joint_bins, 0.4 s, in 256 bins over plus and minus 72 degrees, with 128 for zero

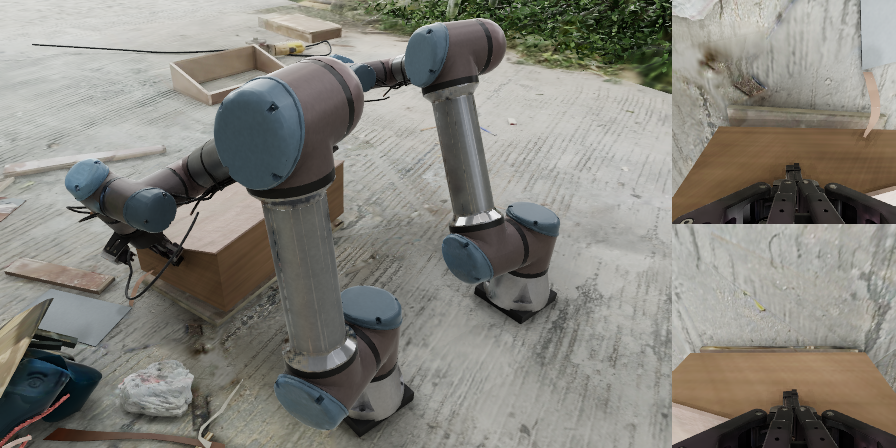R joints 81 -62 85 -99 -65 -121, 631 -91 146, -15 47 -87, -95 -32 -1, 0. L joints 110 -82 116 -124 -119 92, 449 409 144, 15 -46 -87, 94 33 -1, 0. Camera -504 709 845, 66 -52 -54, -61 -79 1

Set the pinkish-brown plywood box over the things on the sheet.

128 128 129 127 128 128 0 128 129 129 127 128 128 1
